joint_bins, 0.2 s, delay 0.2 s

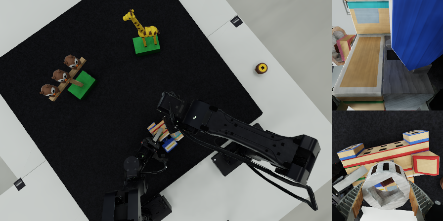R joints 31 95 73 -59 -13 40, 269 -70 147, 2 28 -96, -15 -95 -28, 57. L joints -27 116 19 81 38 105, 272 7 64, 38 -89 -24, -2 25 -97, 62. Camera 294 -49 833, 5 -3 -100, -57 -82 0

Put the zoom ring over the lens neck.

128 129 128 128 128 128 98 128 128 128 128 128 128 116
